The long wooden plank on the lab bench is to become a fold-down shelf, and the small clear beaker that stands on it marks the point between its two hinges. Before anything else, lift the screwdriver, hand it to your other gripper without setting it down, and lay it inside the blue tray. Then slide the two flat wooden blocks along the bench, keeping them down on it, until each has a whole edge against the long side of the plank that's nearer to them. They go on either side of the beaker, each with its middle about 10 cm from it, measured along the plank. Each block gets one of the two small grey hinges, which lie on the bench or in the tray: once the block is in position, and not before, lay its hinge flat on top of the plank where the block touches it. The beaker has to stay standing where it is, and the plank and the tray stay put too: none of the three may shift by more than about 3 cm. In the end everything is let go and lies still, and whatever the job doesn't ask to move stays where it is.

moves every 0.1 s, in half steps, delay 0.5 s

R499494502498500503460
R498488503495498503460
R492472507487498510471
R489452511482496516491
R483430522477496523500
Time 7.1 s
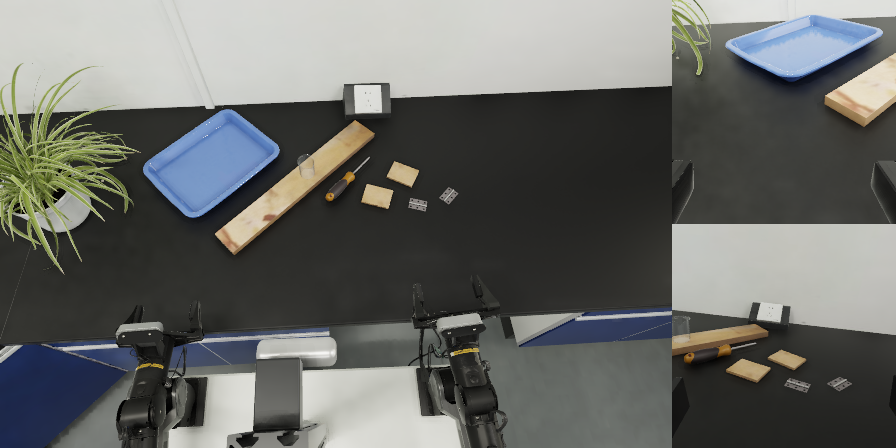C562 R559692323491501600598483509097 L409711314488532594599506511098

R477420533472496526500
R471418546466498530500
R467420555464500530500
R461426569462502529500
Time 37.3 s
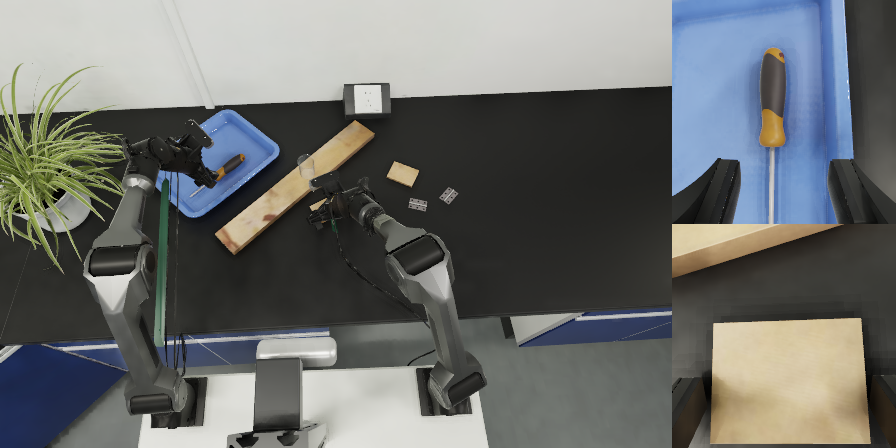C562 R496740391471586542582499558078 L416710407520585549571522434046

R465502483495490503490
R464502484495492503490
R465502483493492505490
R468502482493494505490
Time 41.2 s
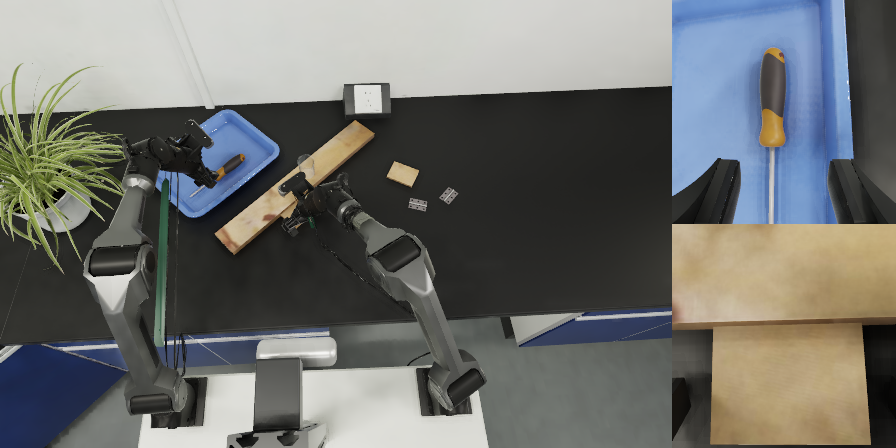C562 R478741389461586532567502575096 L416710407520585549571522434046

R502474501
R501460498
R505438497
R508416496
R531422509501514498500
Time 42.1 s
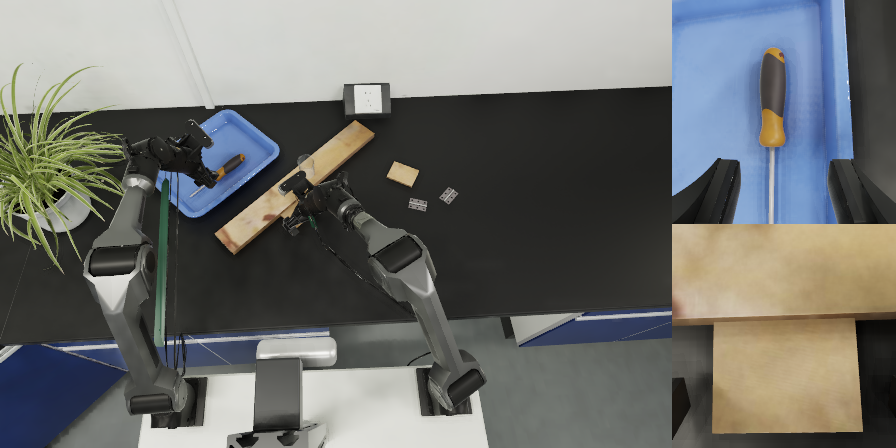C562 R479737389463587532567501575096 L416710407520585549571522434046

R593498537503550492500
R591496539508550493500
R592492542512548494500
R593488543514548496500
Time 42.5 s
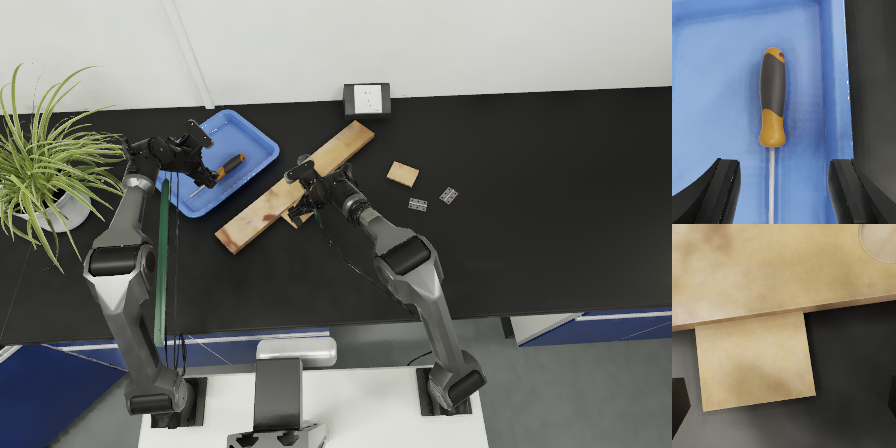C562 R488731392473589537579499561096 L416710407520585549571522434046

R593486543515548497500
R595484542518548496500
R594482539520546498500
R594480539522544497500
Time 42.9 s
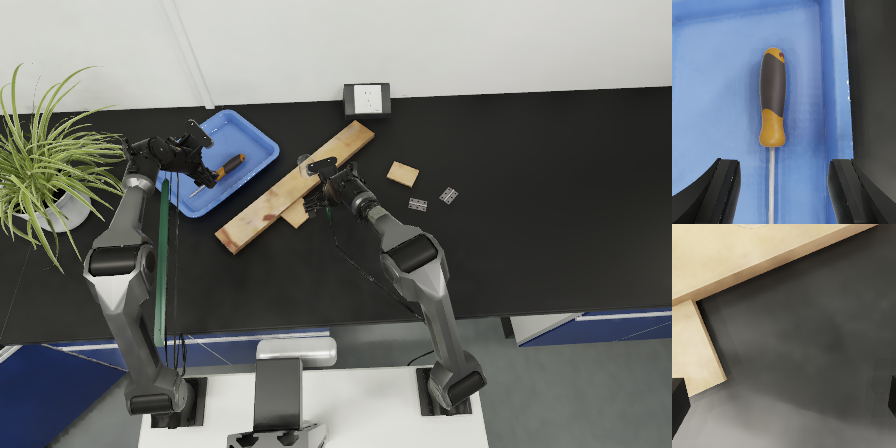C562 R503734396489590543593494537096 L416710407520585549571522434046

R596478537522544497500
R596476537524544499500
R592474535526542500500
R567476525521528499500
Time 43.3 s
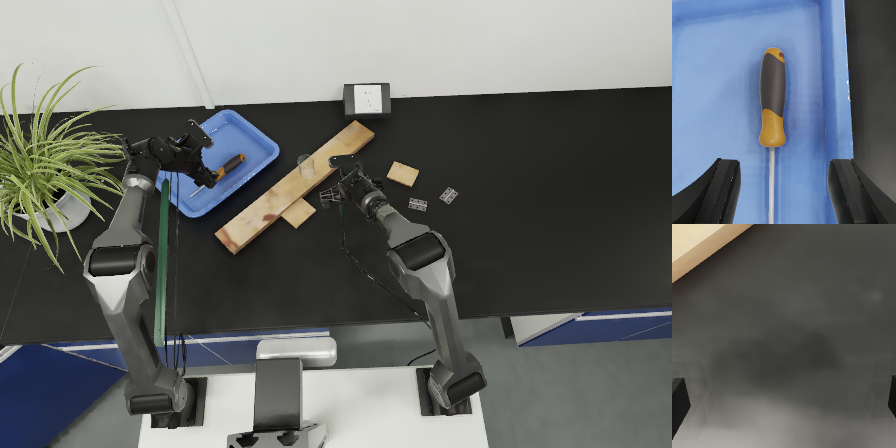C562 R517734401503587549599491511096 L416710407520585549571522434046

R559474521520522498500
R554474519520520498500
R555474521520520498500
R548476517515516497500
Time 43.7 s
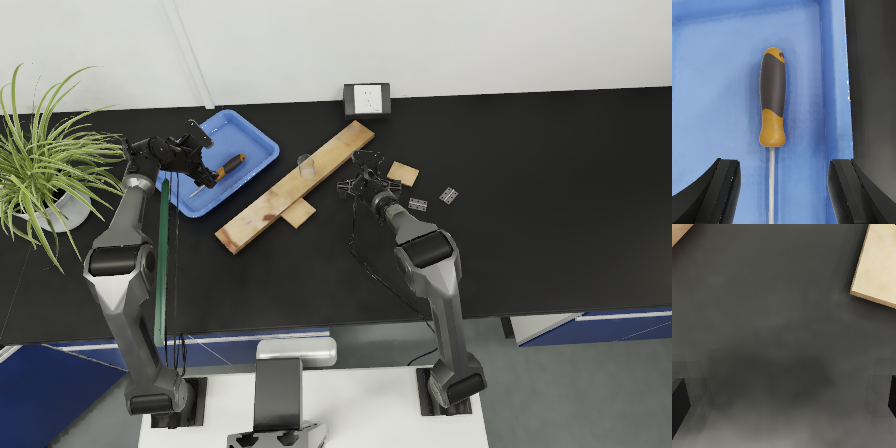C562 R530734405516582555598492484096 L416710407520585549571522434046

R542476515514512496500
R539476513511510496500
R537478511511510496500
R535478510511508496500
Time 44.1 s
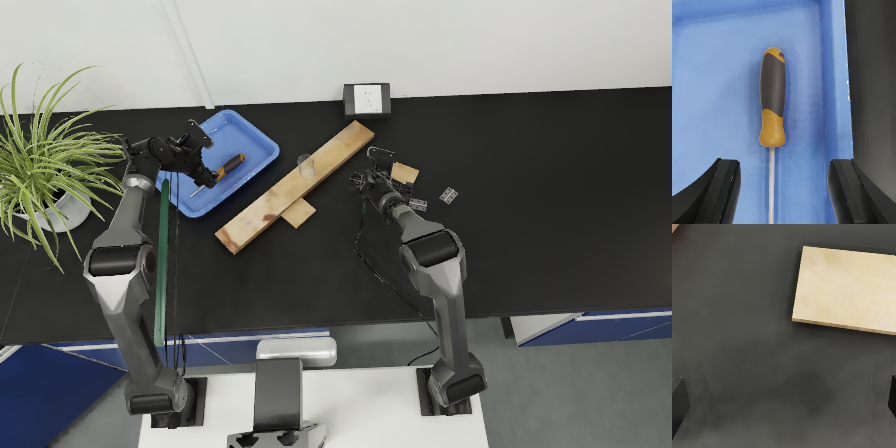C562 R538733407522577559595496470096 L416710407520585549571522434046

R534478509511508493500
R534478509511508493500
R534478509511508493500
R529478508508504493500
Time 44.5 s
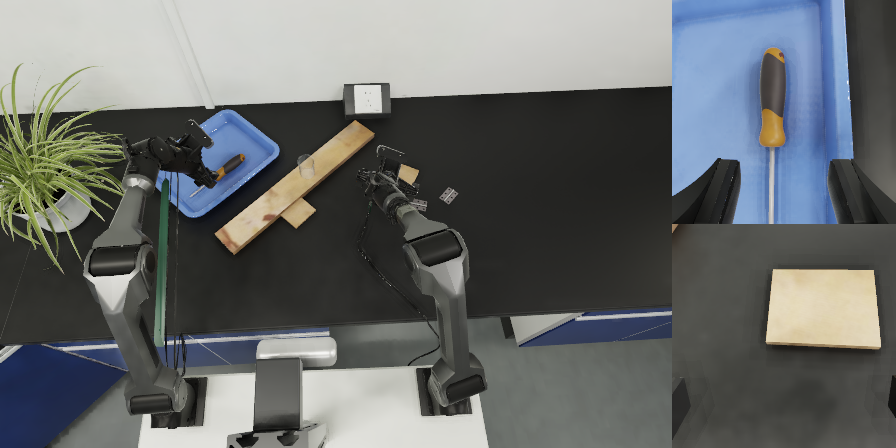C562 R542733409525575561593499463096 L416710407520585549571522434046

R523478506506502492500
R519480505505500491500
R518480504503500490500
R518480504503500490500
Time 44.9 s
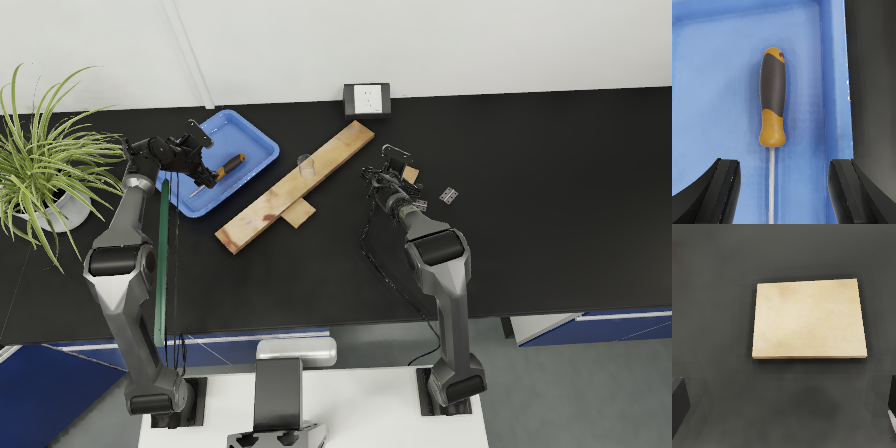C562 R544732409527573563591502459096 L416710407520585549571522434046

R518480504502500491500
R518484504503502492500
R514490501502502494500
R510494500
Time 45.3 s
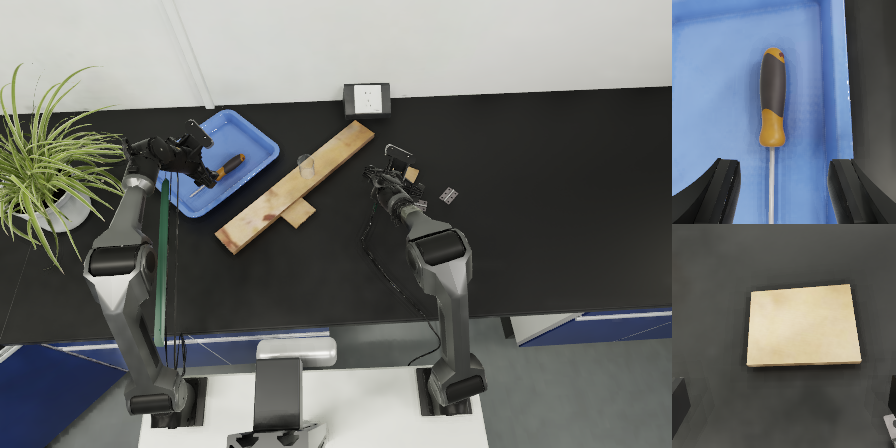C562 R545732409527573563591503458096 L416710407520585549571522434046

R507498498
R504502498
hold
hold
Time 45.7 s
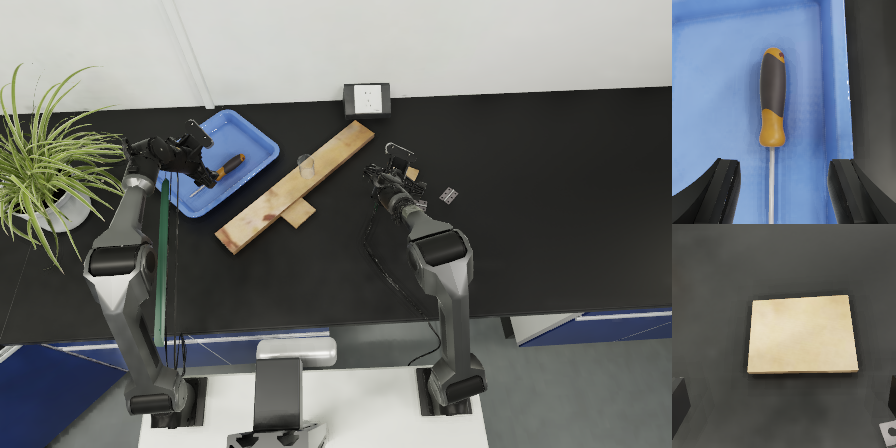C562 R546730410528571565591502460096 L416710407520585549571522434046

hold
hold
R503506505497500500500
R507512513
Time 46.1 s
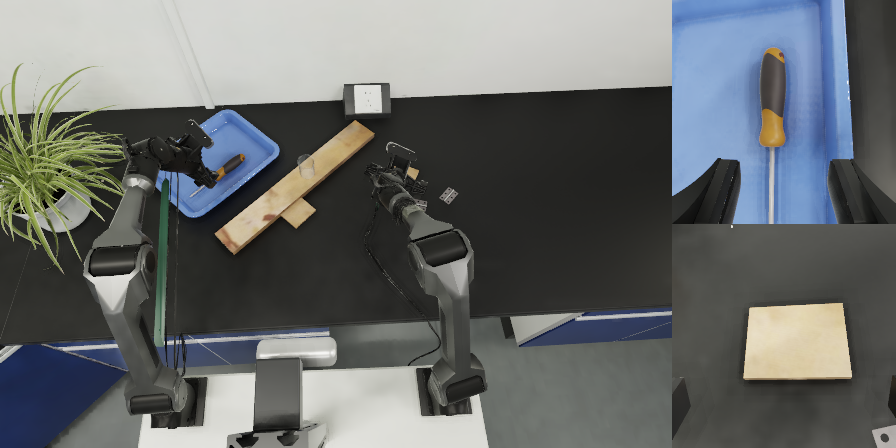C562 R547729410529570565591501459096 L416710407520585549571522434046

R516528531492500504500
R522544543488500506500
R522548543488500506500
R520546536488500506500
R509538527493498505500
R500532520496496505500
R494524513
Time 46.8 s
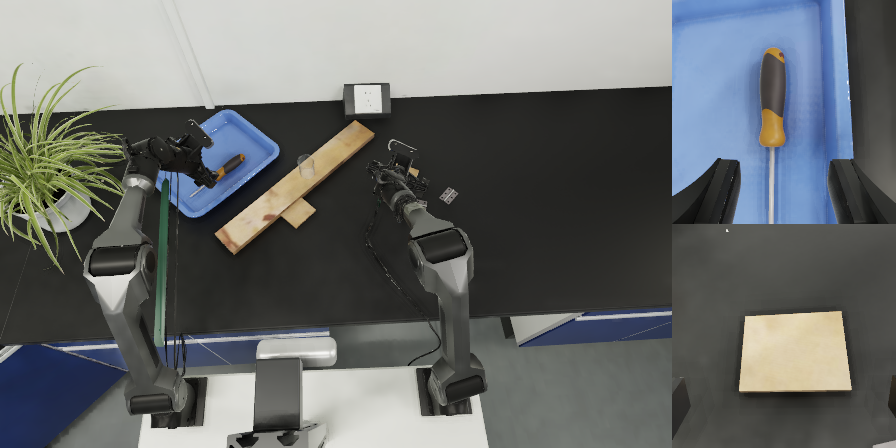C562 R549732414528572563591501458096 L416710407520585549571522434046

R490516510
R488510509
R488510509
R488510509502496504473
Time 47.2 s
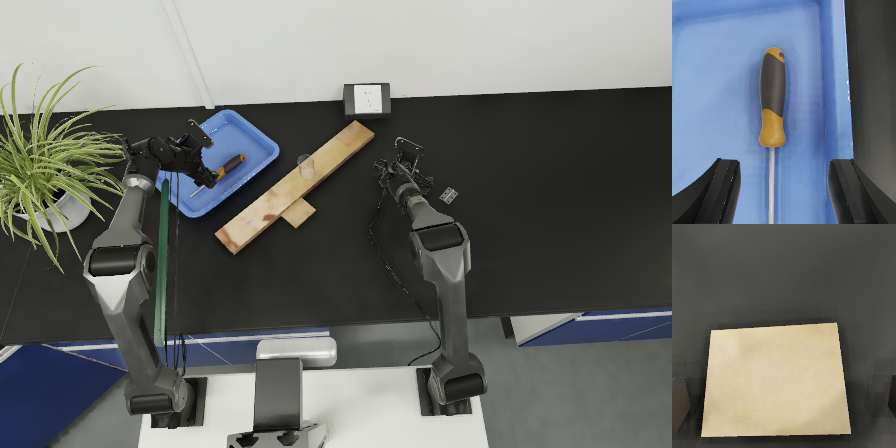C562 R554739418529576558590499456096 L416710407520585549571522434046

R489510507502496504473
R488510506502496504485
R489510504502496504492
R489510504502496504492
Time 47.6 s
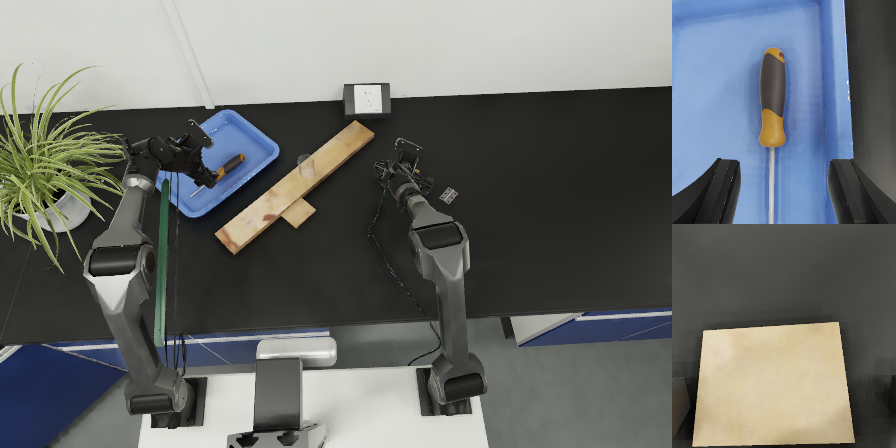C562 R554740418529576558590499456096 L416710407520585549571522434046

R492508504500498503492
R494508501
R496508499
R491508498499498502490
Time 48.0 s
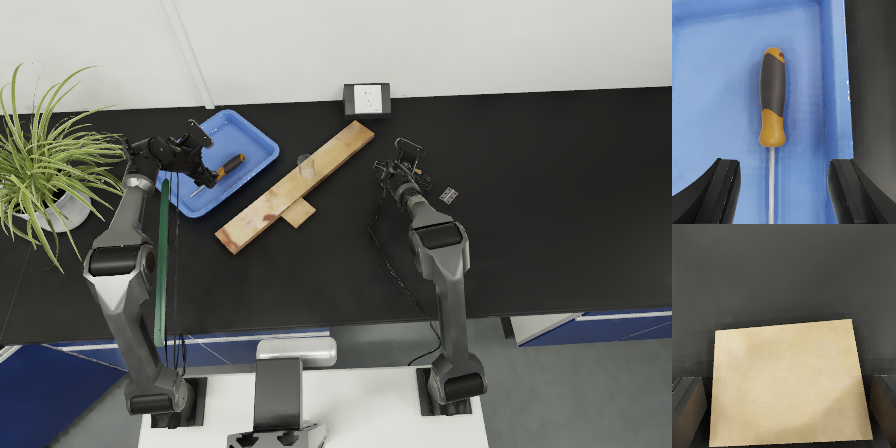C562 R554740419529576558590499457078 L416710407520585549571522434046

R488508499499496502490
R481508498499490502490
R472508496499486502490
R464506494499480502490
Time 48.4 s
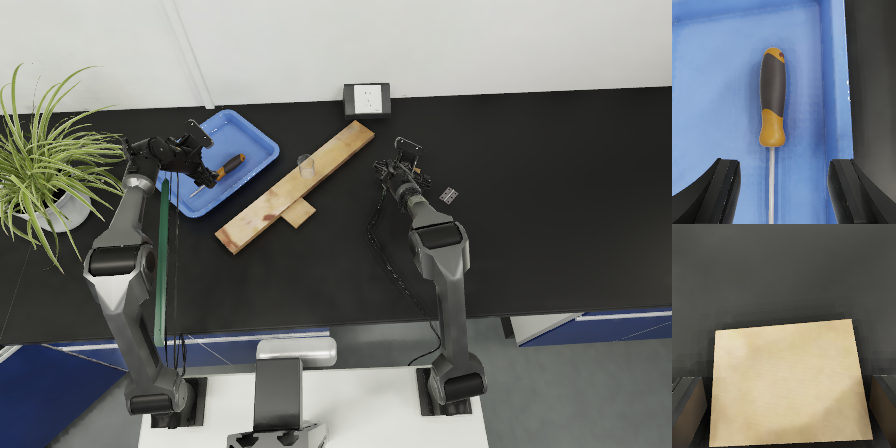C562 R553740420528576559591500458078 L416710407520585549571522434046

R458506492496474502490
R451504492498468503490
R446504491498462503490
R446504491498458503490
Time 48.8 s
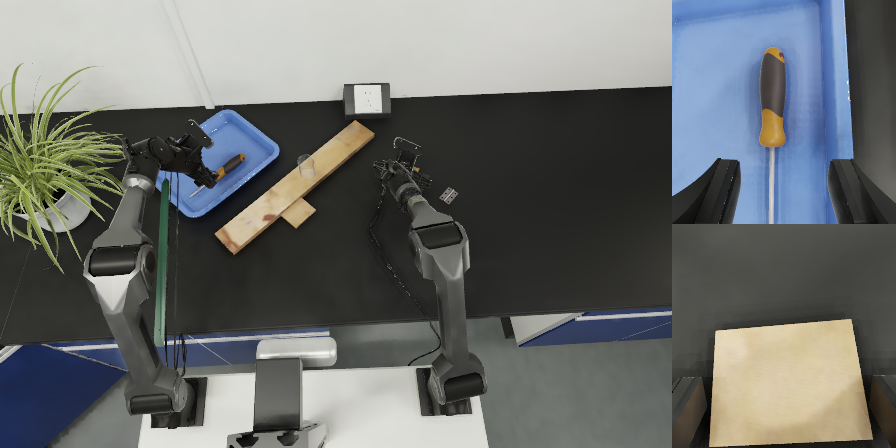C562 R552740420525575561593500462078 L416710407520585549571522434046

R449502490498458503490
R453502491498460503490
R458502492498462503490
R461502492499462502490
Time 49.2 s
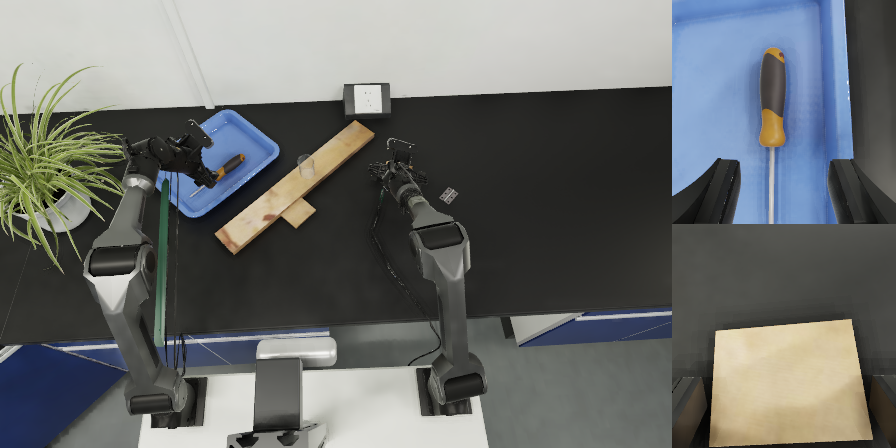C562 R547740421515575564598499478078 L416710407520585549571522434046

R464502494499464502490
R462502496499462502490
R460502496499460502490
R460500496498458503490
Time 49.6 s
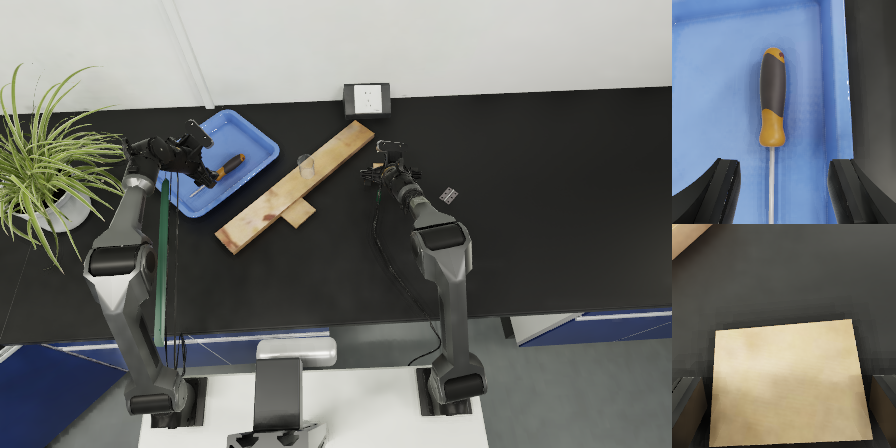C562 R540740421499576565600499502078 L416710407520585549571522434046

R458502495498458503490
R455502495498456503490
R452500493498456503490
R448500492495456503490
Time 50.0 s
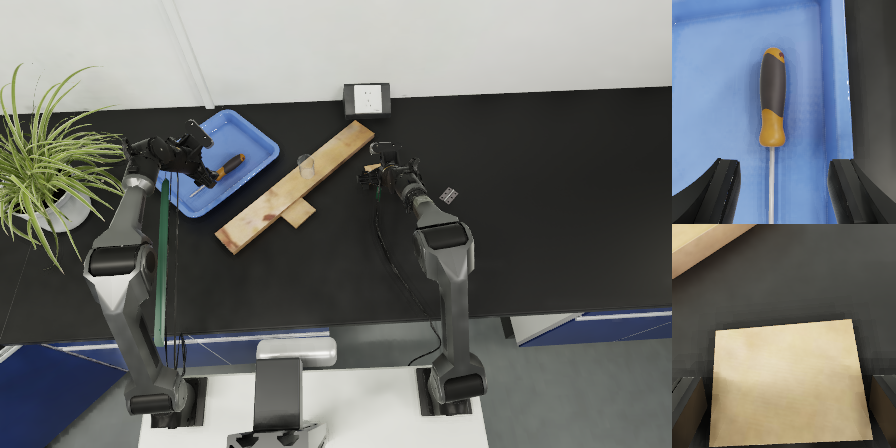C562 R535740422486576563597499523078 L416710407520585549571522434046

R443502491493456505490
R442500490493458505490
R444500487493462505490
R451502484493470505490
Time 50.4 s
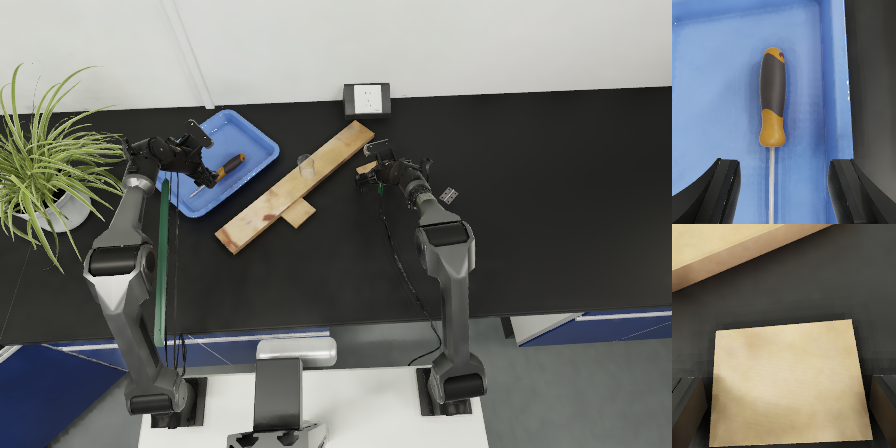C562 R530740423472576559589498545078 L416710407520585549571522434046

R457502484494476508490
R460500483494480508490
R457500484493482509490
R460502483491486508490
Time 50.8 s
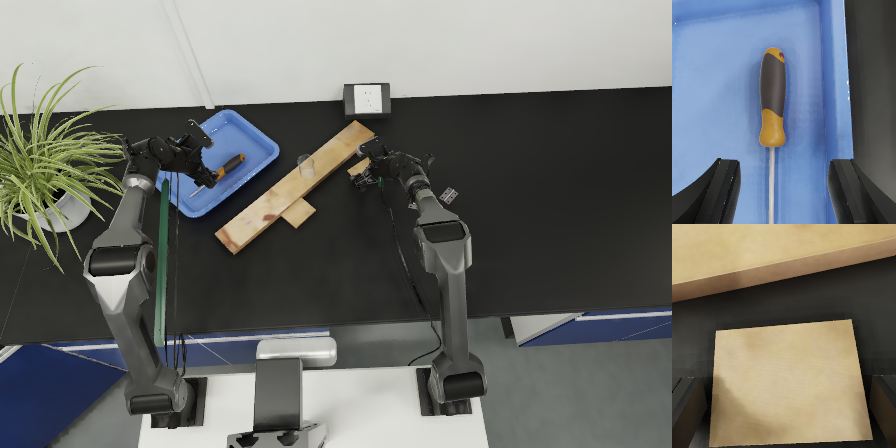C562 R524740425461576552578497563078 L416710407520585549571522434046

R460500483494488508490
R456500481494490508490
R459500481494490508490
R462500480492492507490
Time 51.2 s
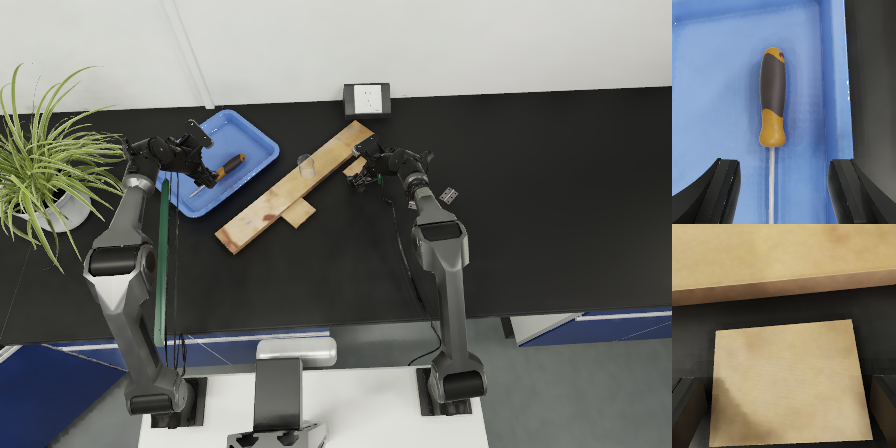C562 R521740425457576548572497569078 L416710407520585549571522434046

R466500481492492507490
R469500481492494507490
R471500482494494508490
R472500481494494508490
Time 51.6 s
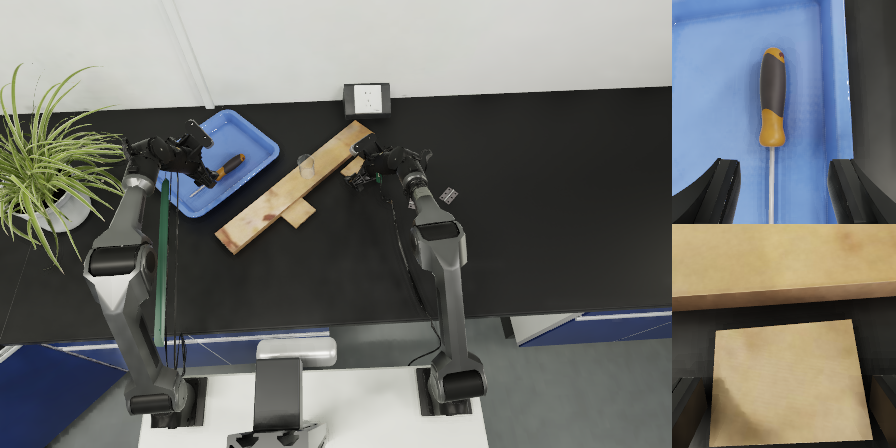C562 R519740425456576547570497571078 L416710407520585549571522434046

R474500482494494508490
R481500485495496506490
R489500491
R495500493
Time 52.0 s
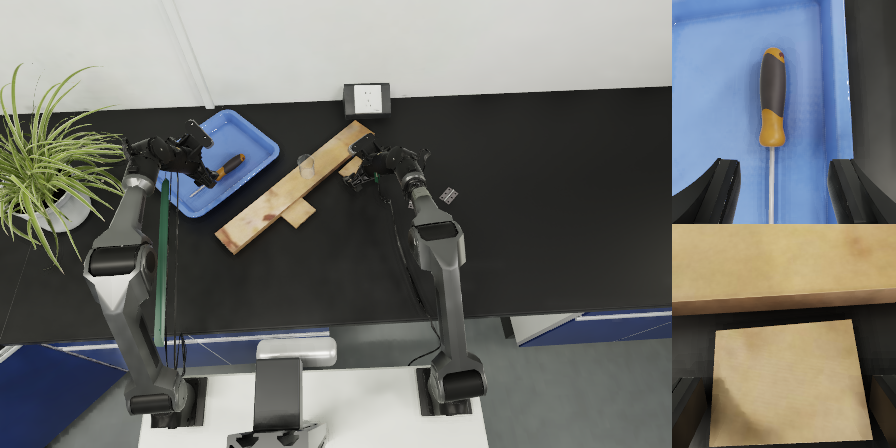C562 R518740425455576547570497572078 L416710407520585549571522434046

R497500495
R497498495
hold
hold
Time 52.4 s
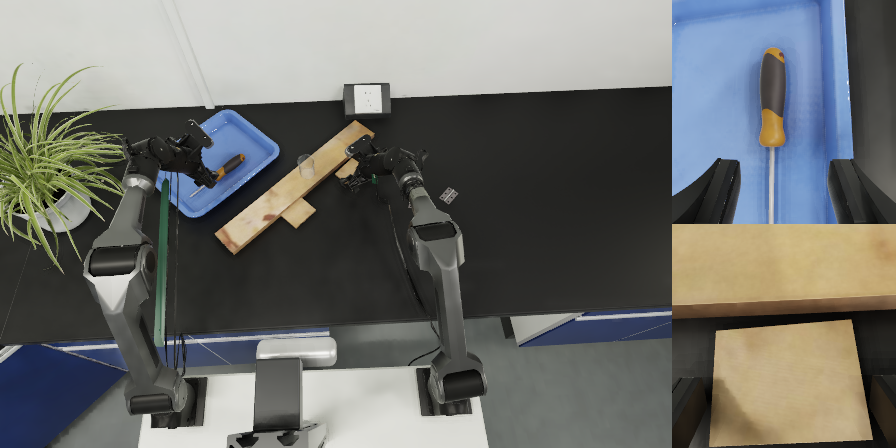C562 R515740424453576544568499574078 L416710407520585549571522434046

hold
hold
R500498503
R501498506500502500490
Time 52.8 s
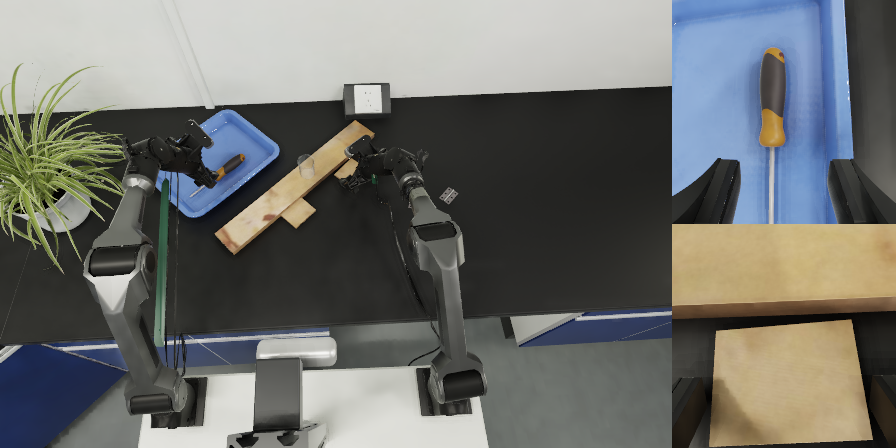C562 R515740423452576544567500574078 L416710407520585549571522434046

R499496512500506500490
R498496516501506498490
R498496519502506497490
R500496520502506497490
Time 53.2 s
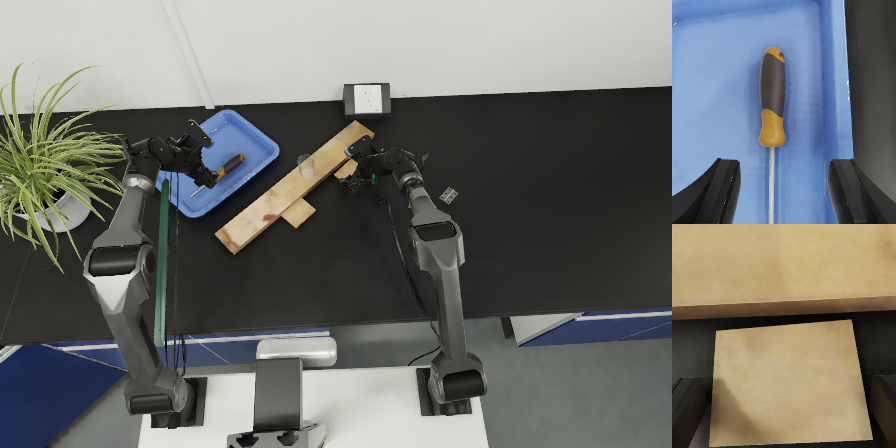C562 R515740423452576544568501573078 L416710407520585549571522434046

R504496518504504495490
R506496518505504497490
R509496515505502497490
R510496513505500497490
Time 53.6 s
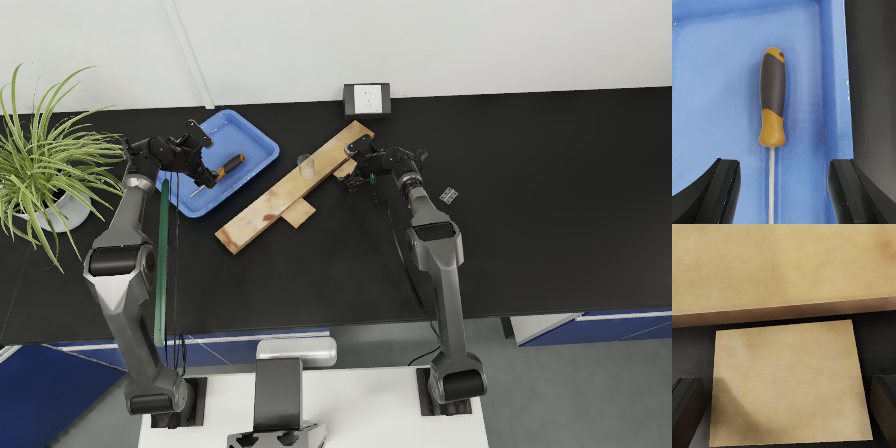C562 R514740424452576544570503571078 L416710407520585549571522434046

R510496513507500495490
R510496513507500495490
R510496513507500495490
R511496511505500497490
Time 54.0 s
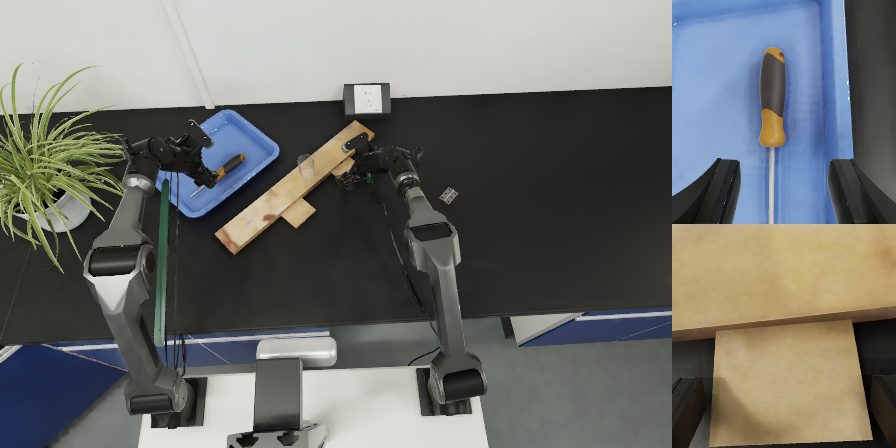C562 R513740425453576544572504569078 L416710407520585549571522434046

R508496509
R505496507
R506496505
R506496505
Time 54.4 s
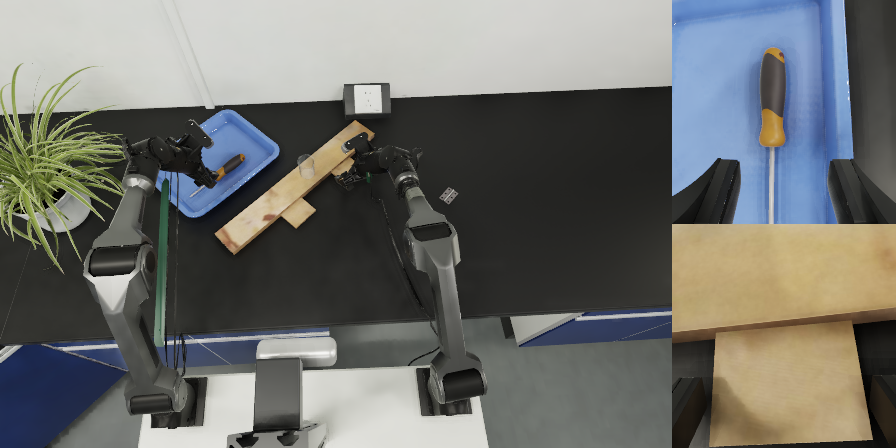C562 R513740425453577544572503570078 L416710407520585549571522434046

R506496505
R505496504
R505496504
R505496504
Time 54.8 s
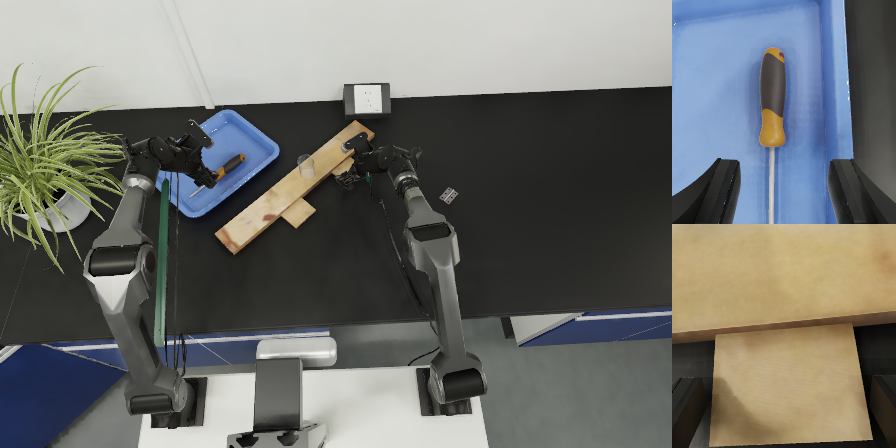C562 R513740425454577545571502570078 L416710407520585549571522434046

R505498504
R505498504
R503498502
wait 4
R497498500500500500520
R497498500500500500520
R497498500500500500513
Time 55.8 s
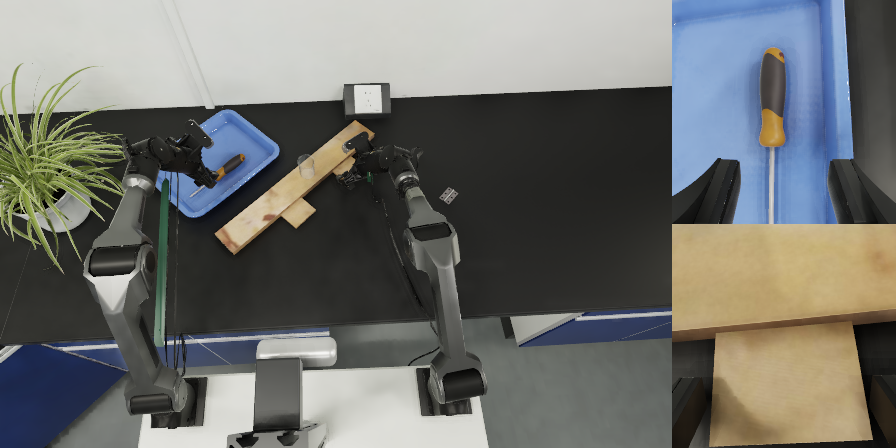C562 R514740426454576545572502570078 L416710407520585549571522434046

R497494500
R497494500
R497494500
R497488500
R498484499
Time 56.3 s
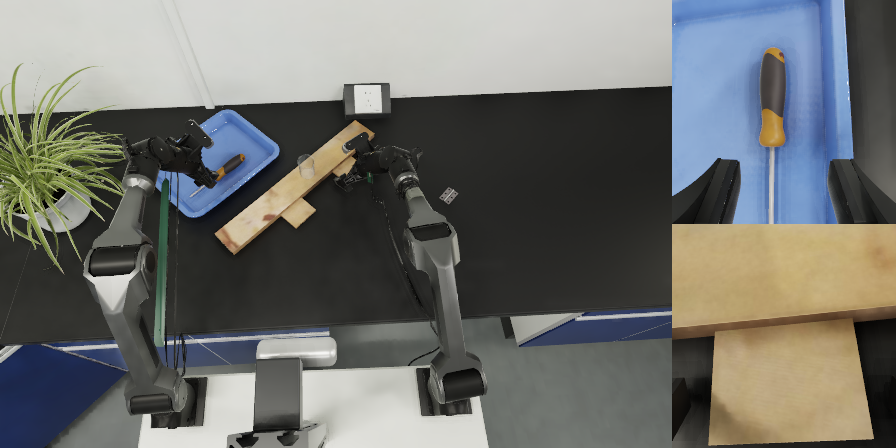C562 R514740426454577545572502570096 L416710407520585549571522434046

R500470497
R501456496
R506432492
R510412490502502501500
R531424489496516499500
R551446490489528494500
R567480486485540493460
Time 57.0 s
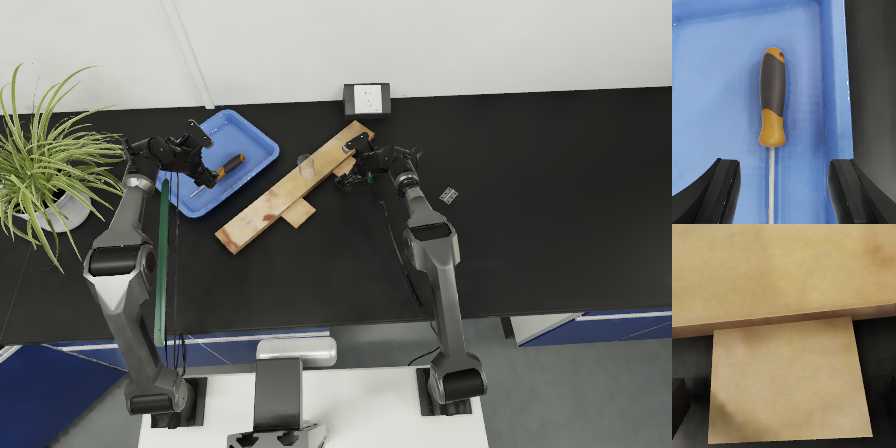C562 R514740425455578544572502569096 L416710407520585549571522434046

R574504484482544491460
R575512485483546492467
R576508491489548491487
R579502494493548492500
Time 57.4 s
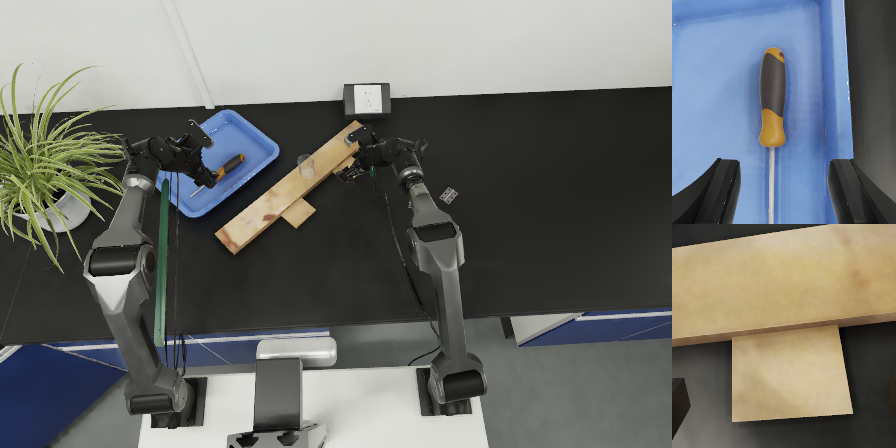C562 R518729424459579546576502565096 L416710407520585549571522434046

R580500492496548489500
R581498490499548489500
R583498489499550489500
R585496486501550488500
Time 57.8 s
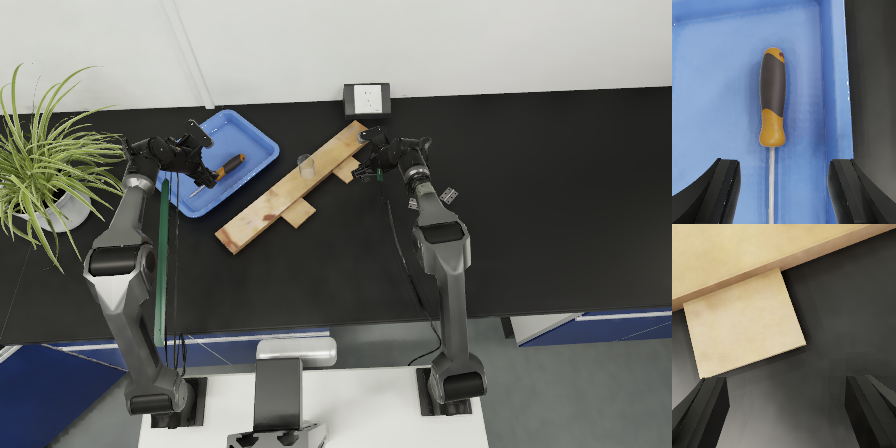C562 R529733419474586543590505544050 L416710407520585549571522434046

R586496484504548488500
R588492483507548488500
R588492483510546487500
R587488480513546487500
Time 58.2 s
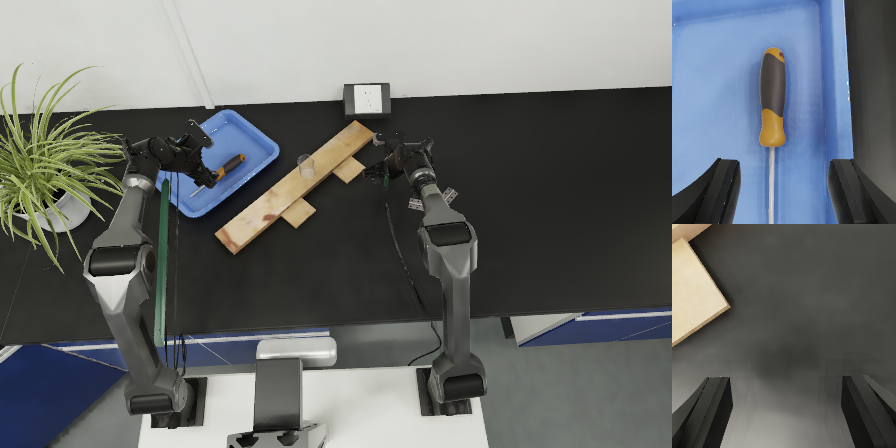C562 R541734416491590543598502518050 L416710407520585549571522434046

R586488479516546487500
R585486476517544488500
R581486475517542488500
R560488486514528488500
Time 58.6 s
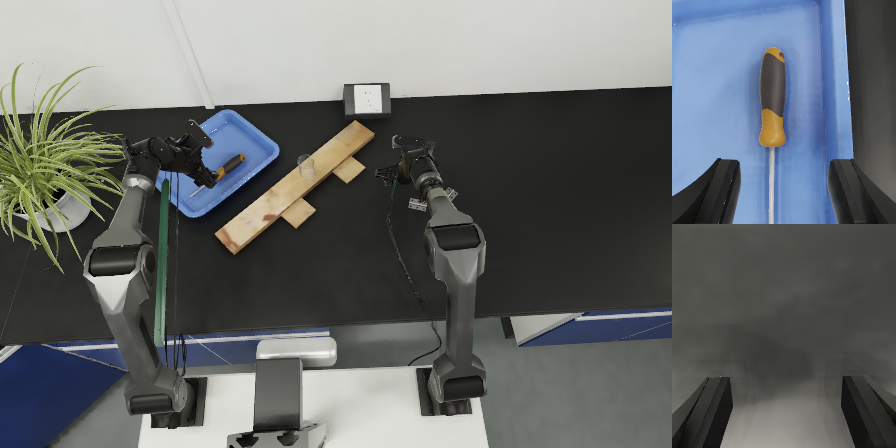C562 R554735410507590543599497489050 L416710407520585549571522434046

R551488487514522488500
R545488485515518491500
R546490483515518491500
R540492488510514490500
